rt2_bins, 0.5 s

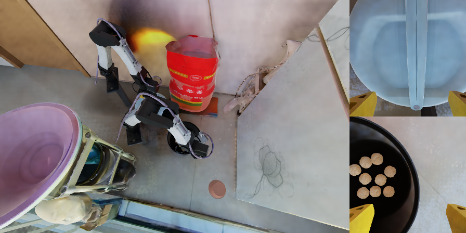R 272 -449 189, 31 4 -95, 14 -99 0, 77. L 162 4 215, -2 2 -100, 63 -78 -3, 74. Camera 103 -595 1050, 17 41 -90, 88 -47 -5

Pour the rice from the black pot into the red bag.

0 128 128 128 128 128 128 49 128 128 128 128 128 128 56
